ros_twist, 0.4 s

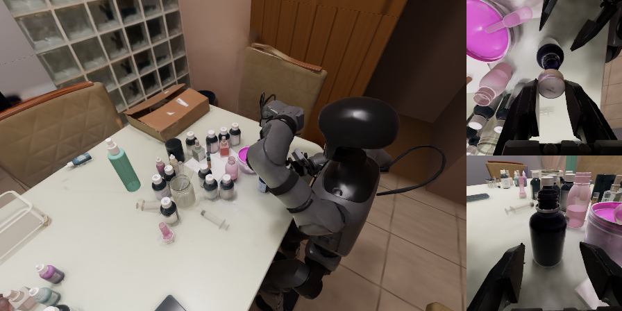R 185 -36 52, 62 77 -14, 78 -63 1, 59. L 211 -3 147, -1 0 -100, -99 16 1, 26. Camera 22 442 654, 41 -57 -72, -81 -59 0

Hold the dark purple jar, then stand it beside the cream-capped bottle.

right_twist: {linear: {x: 0.026, y: 0.033, z: -0.003}, angular: {x: 0.00, y: 0.00, z: 0.00}}
right_gripper: {position: 0.060}
left_twist: {linear: {x: -0.005, y: 0.002, z: -0.051}, angular: {x: 0.00, y: 0.00, z: 0.00}}
left_gripper: {position: 0.000}
